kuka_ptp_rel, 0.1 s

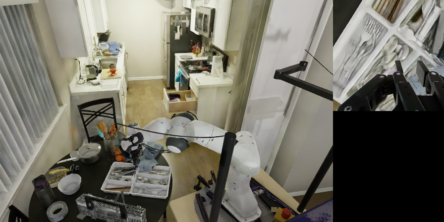R joints 55 69 -26 -73 42 130 98, 559 435 182, -9 6 -99, 99 14 -8, 27. Camera -521 617 1291, 80 -32 -51, -37 -93 0

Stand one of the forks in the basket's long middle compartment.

PTP_REL {A1 1.57, A2 2.41, A3 -1.06, A4 1.21, A5 1.22, A6 -1.11, A7 2.25}
GRIP(27.7)
